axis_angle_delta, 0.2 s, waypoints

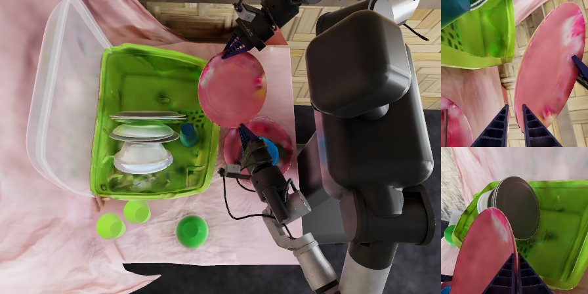R 283 -276 284, 81 46 -36, 40 -89 -22, 5. L 241 -95 168, 39 -91 -14, -21 -23 95, 19. Camera 320 284 1261, -1 -28 -96, -100 5 0

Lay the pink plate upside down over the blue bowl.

right position: 0.0 0.1 0.0; rotation: -0.60 0.37 -0.71 0.1; gripper: 0.0
left position: 0.4 -0.6 0.0; rotation: 0.47 -0.82 0.32 0.3; gripper: 2.0
